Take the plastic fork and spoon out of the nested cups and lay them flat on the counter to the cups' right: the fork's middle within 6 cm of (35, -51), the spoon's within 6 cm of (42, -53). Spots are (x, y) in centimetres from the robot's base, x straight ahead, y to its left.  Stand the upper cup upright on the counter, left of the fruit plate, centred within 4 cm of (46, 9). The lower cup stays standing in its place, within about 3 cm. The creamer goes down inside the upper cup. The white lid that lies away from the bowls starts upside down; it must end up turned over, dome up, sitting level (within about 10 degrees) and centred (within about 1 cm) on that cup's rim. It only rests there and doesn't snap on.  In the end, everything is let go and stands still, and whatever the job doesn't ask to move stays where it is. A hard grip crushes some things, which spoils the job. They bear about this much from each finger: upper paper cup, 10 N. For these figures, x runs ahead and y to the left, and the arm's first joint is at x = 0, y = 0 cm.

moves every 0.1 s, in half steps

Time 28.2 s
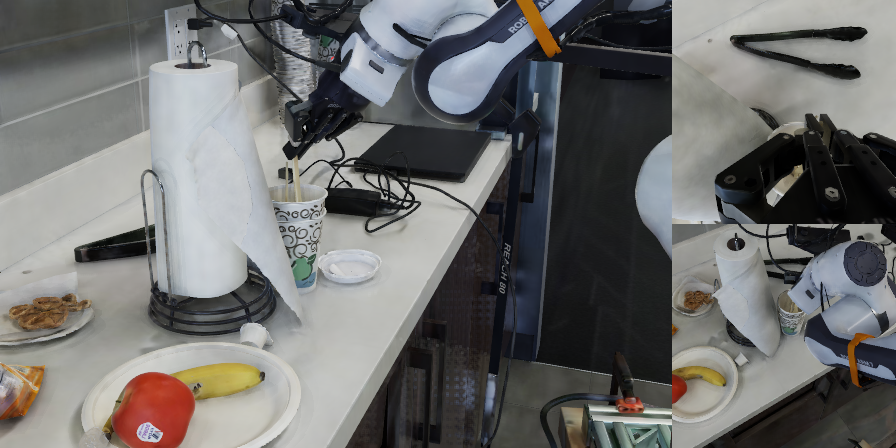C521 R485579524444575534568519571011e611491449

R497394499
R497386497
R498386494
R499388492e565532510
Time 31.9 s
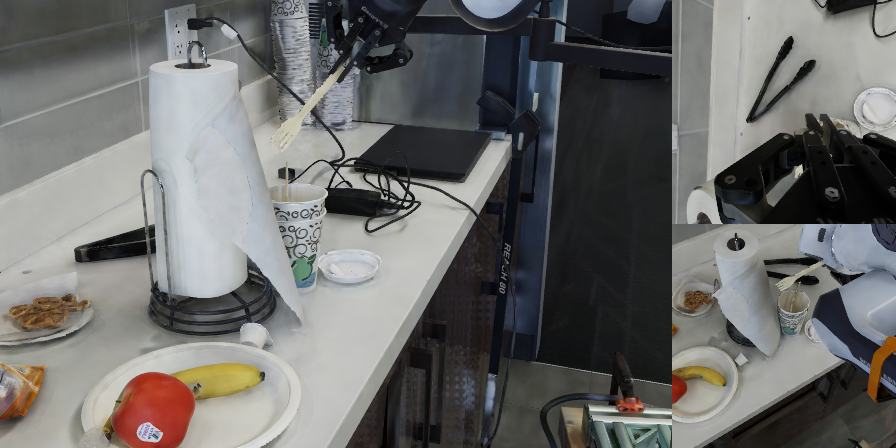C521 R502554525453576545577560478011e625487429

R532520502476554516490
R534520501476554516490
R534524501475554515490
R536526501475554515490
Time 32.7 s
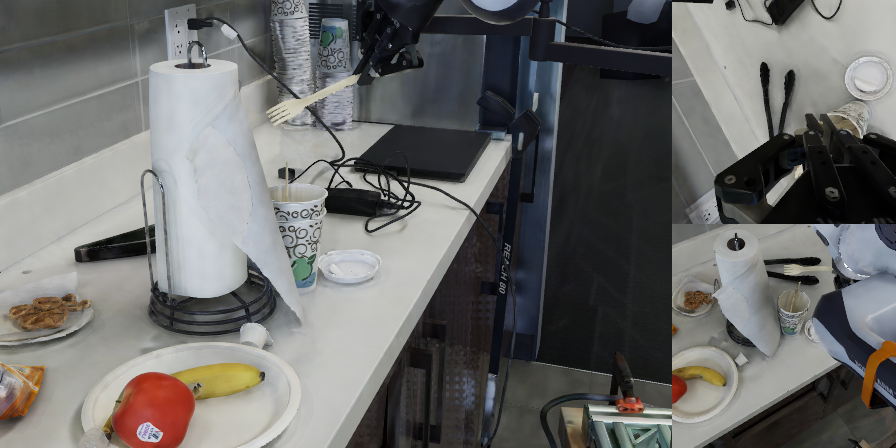C521 R510556525462580546543560433011e624485422

R535542503475554515490
R534546501475554515490
R534548501475554515490
R534552501475554515490
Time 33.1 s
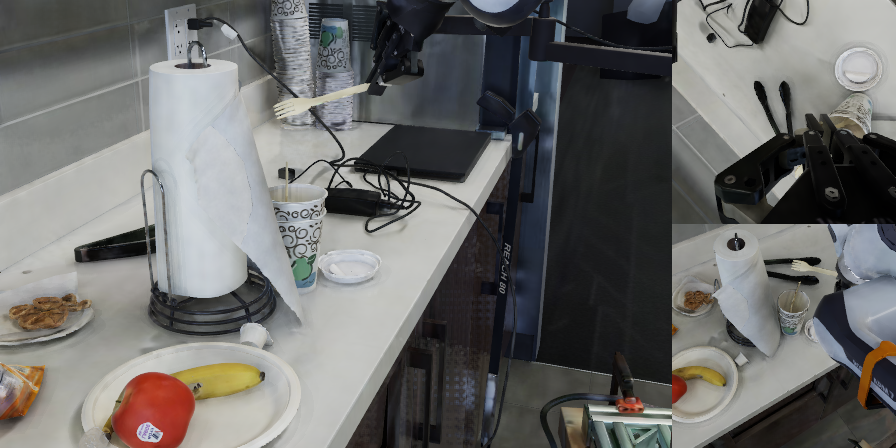C521 R514559525465582545519553418011e622484420

R534556501475554515490
R535558503475554513490
R535558503475554513490
R535558503475554515490
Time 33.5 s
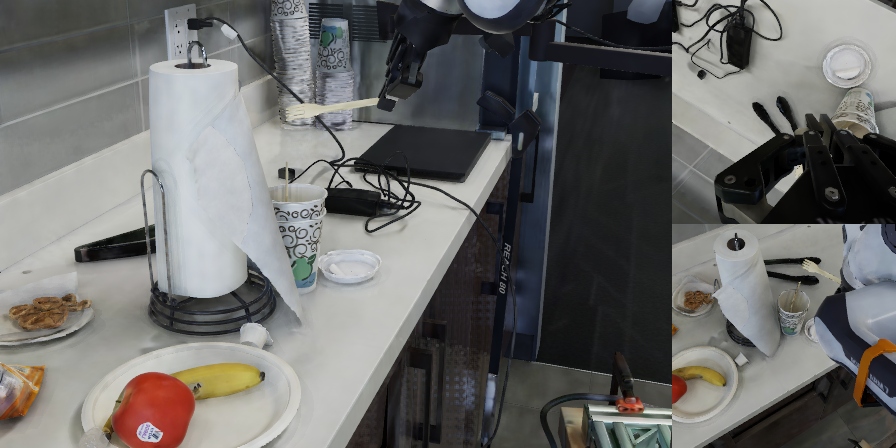C521 R518565525469585542494542410011e620483419

R535558503475554515490
R535558503475554515490
R535558503475554515490
R533558504477554514490
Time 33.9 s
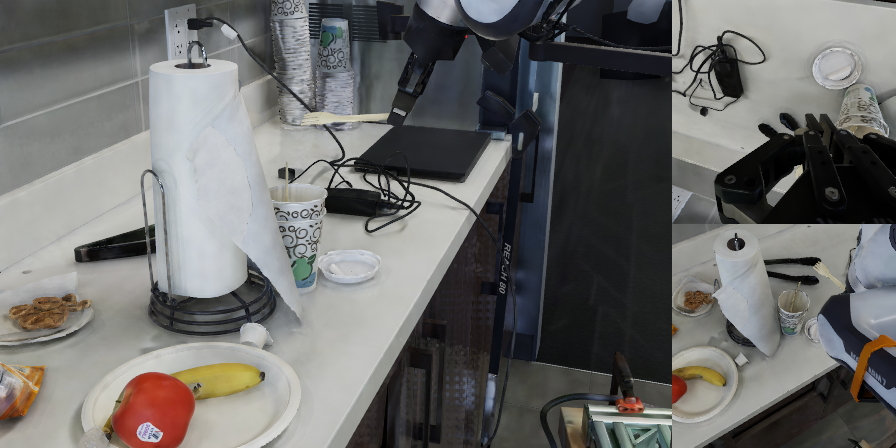C521 R522570525471588537469528409011e618483418

R533558504477554514490
R534558506477554514490
R534558506477554514490
R534562508477552514490
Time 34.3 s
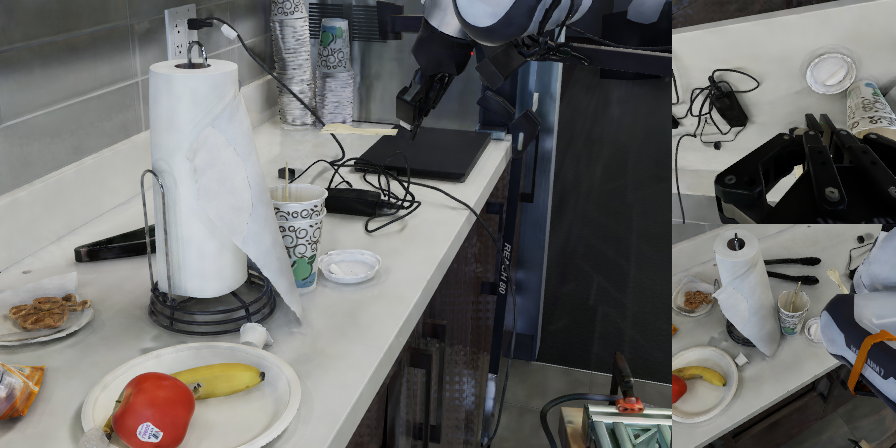C521 R525576525473590532446513417011e616482418

R535564509477552514490
R534580520483546512490
R531596530487538511490
R523582526493528504490
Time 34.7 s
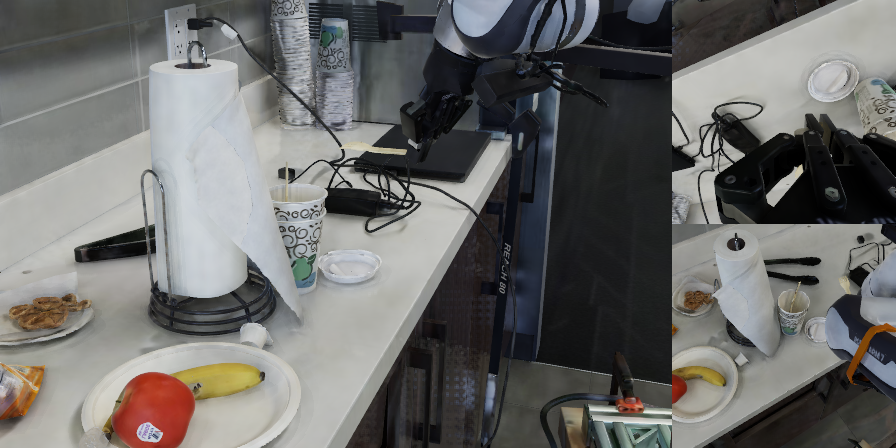C521 R528583526472592528431501427011e613482420

R518588530496518501490
R511592534499512498490
R513602540501508497490
R517584537504506494490
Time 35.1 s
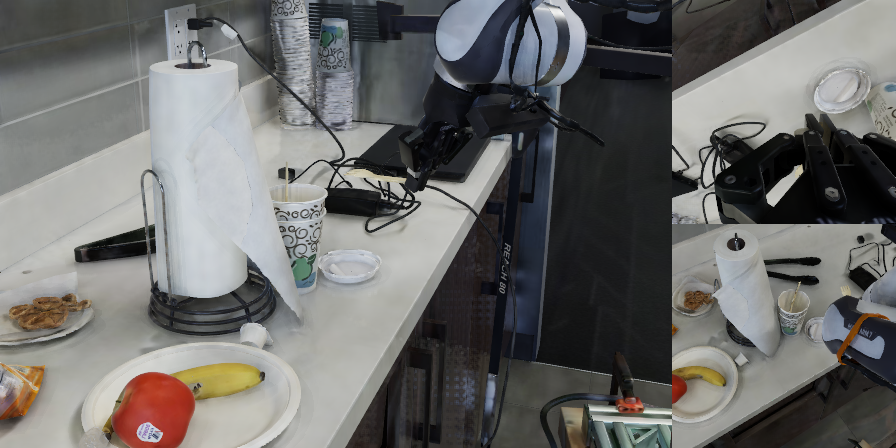C521 R529596529470592526427495432011e603481426

R520584542508504493490
R523570539505504490490
R524558540508504491490
R523538545513504489490
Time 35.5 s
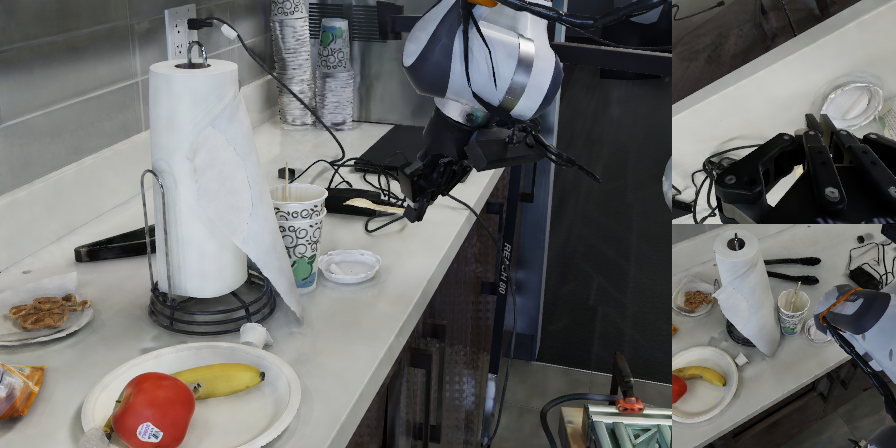C521 R528606530468592523426491433011e589482430

R523544551516502486490
R526546546512502485490e361528494
R532564538507502483490
R534570531503502484490
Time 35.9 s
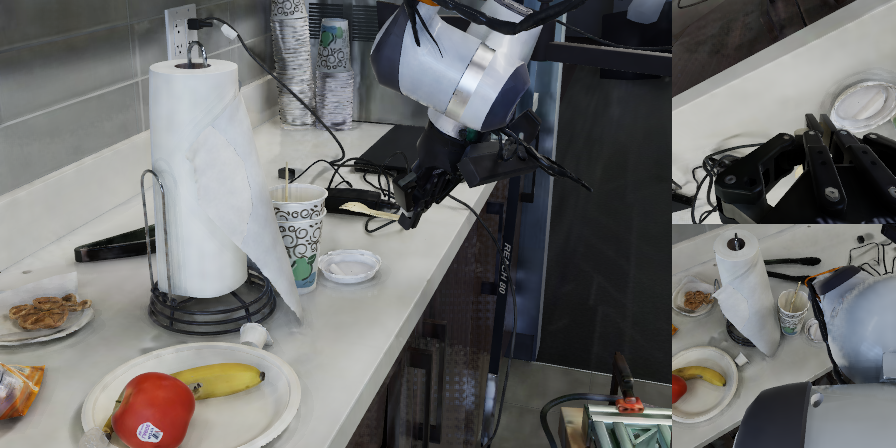C521 R527611533469591528427495432011e572484428

R532566527503502489490
R531560523503504489490
R531552523503504491490
R530544521501504491490
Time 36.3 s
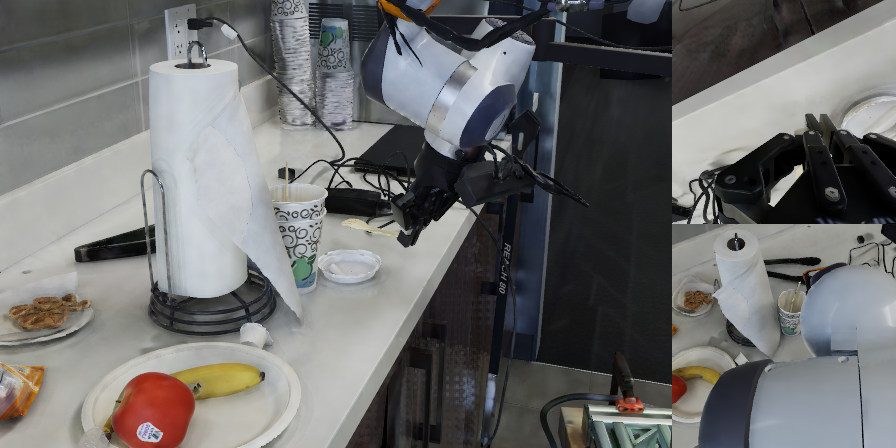C521 R527618534470591528427497432011e564487429

R532540519501504491490
R532536519501504491490
R531536517502504493490
R531536517502504493490
